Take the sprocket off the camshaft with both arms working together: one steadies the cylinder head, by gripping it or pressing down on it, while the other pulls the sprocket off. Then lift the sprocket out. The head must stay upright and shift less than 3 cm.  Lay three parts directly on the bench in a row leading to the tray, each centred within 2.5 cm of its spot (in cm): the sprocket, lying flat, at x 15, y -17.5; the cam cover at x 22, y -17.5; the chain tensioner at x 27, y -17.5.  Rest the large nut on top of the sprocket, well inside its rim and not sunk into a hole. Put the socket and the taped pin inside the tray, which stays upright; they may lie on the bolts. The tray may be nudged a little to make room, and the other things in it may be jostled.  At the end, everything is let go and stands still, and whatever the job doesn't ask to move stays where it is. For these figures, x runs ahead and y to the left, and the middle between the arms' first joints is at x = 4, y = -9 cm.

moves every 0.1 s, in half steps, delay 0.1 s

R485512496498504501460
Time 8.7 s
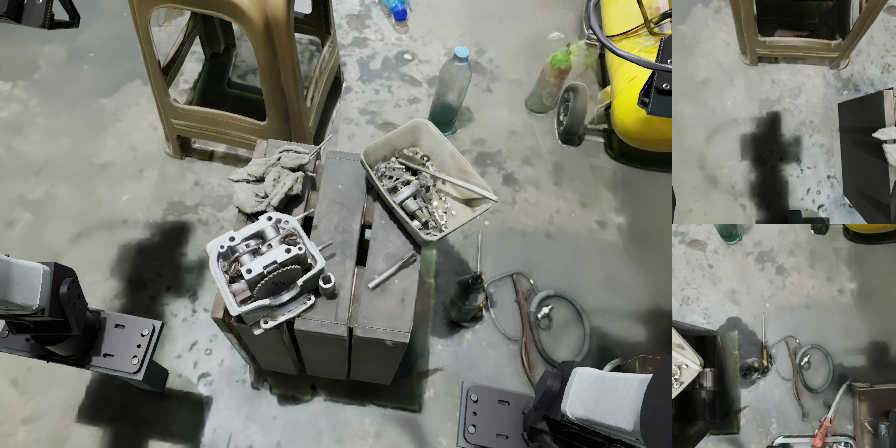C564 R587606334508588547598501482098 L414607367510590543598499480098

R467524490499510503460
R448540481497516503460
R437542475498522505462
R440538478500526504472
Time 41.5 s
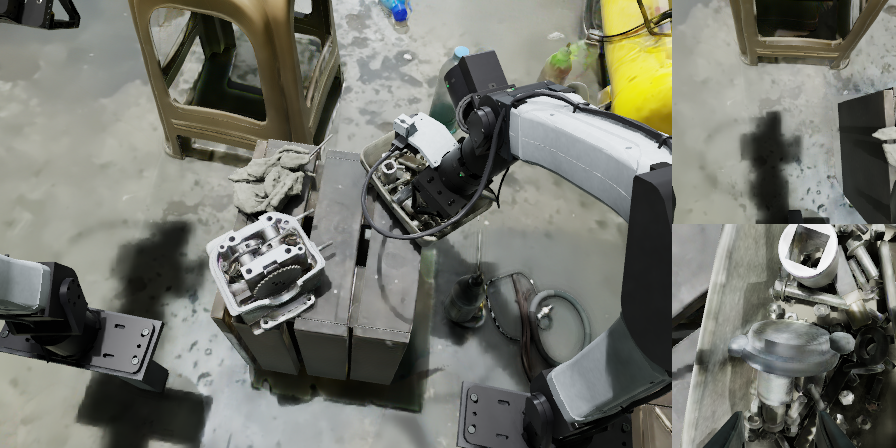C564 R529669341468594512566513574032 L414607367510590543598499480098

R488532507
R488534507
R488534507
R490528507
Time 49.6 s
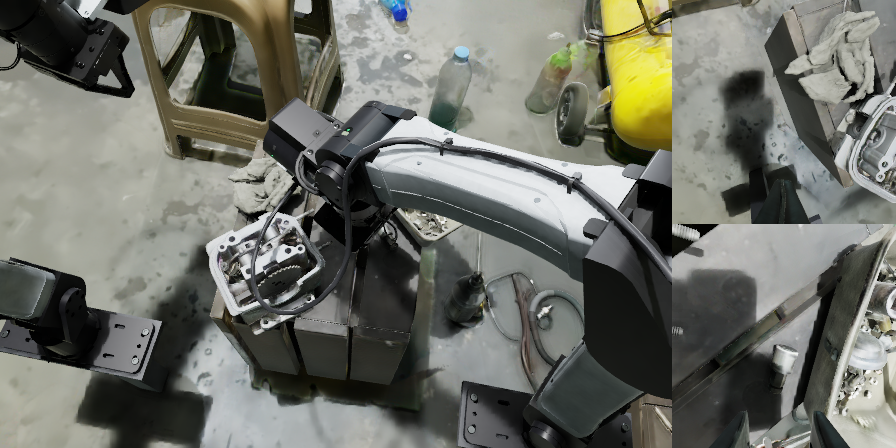C564 R508656330511594531558468575029 L441623350529595512584481449000

R480460469479440496500 L568532449479522487500
R477462466479440496500 L568532451478522485500
R474468465479440496500 L567536452478522485500
R472476460478440494500 L565542453477522486500
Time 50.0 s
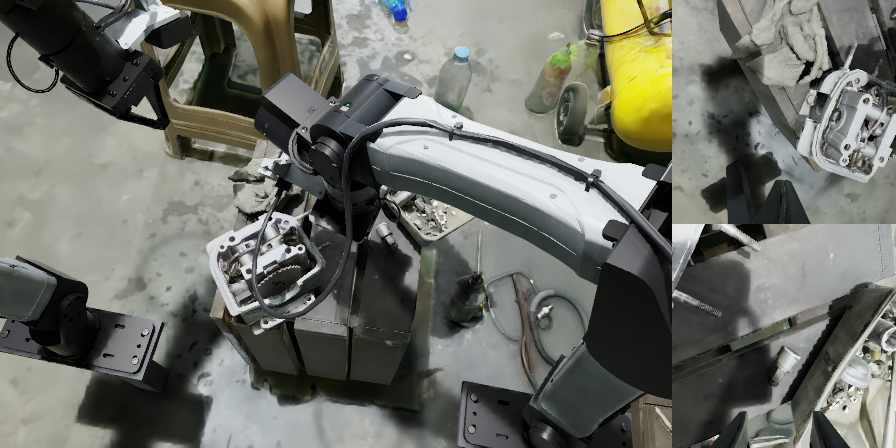C564 R505650329504596527535473590029 L451628343535594499575472441000

R469486457475440493500 L558542453477520488500
R466496456475440491500 L554538458477520488500
R464506452475440491500 L544532461477520488500
R464508450475440491500 L540528466477520488500
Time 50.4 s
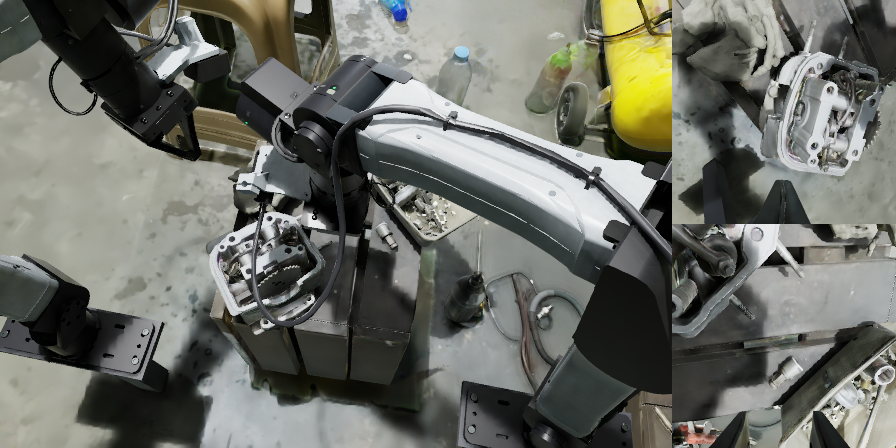C564 R499647326501598522509478597029 L458635337538592486567463436000

R463508448475440493500 L533528466477524488500
R462508451475440493500 L532526463477526486500
R462508451475440493500 L529526461475528487500
R463508448475442493500 L528526460475530487500
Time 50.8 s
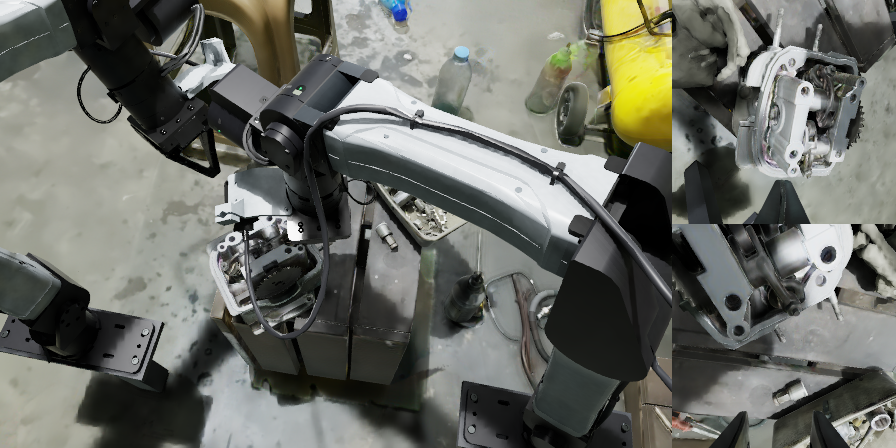C564 R492647321499599514482486597029 L463639334540588475558454433000

R463508448475442491500 L528526458474530485500
R467508447475442491500 L524526455473530488500
R479508457477456492500 L517516462478522490500
R486508458481472495500 L513510469483518490500
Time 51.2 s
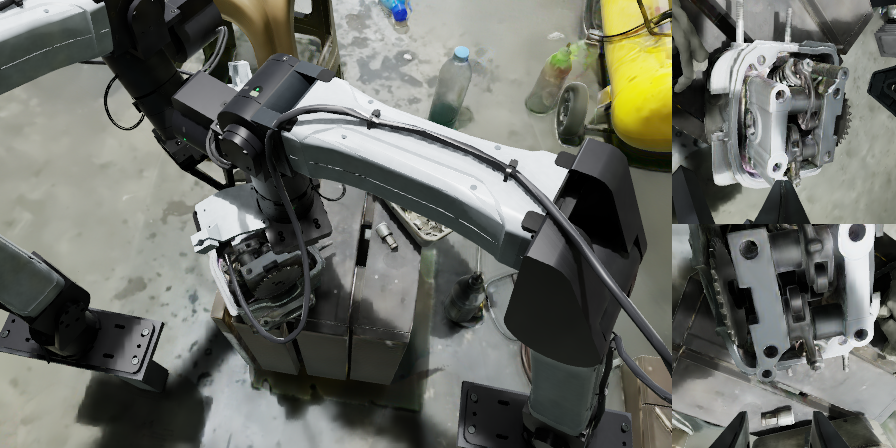C564 R486647318499600508460492591029 L467644331539584463548447431000

R489506459485484496500 L509506470483514492500
R485506461486488497500 L507506471484512494500
R484508461488492497500 L505508472482510494500
R488510466488494497500 L503506472483510496500
